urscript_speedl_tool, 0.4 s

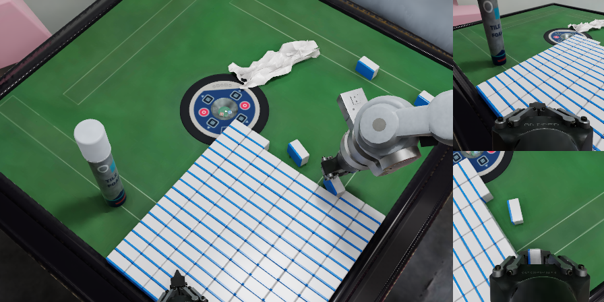R 208 947 504, -8 96 25, 95 0 31, 22. L -88 946 305, -13 59 80, 99 0 17, 0. Camera 987, 0 86 51, 100 0 0

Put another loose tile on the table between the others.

speedl(in_tool([0.028, 0.014, -0.078, 0.00, 0.00, 0.00]), a=5) # right
rq_move(230) # right
speedl(in_tool([0.000, 0.000, 0.000, 0.00, 0.00, 0.00]), a=5) # left
rq_move(255) # left
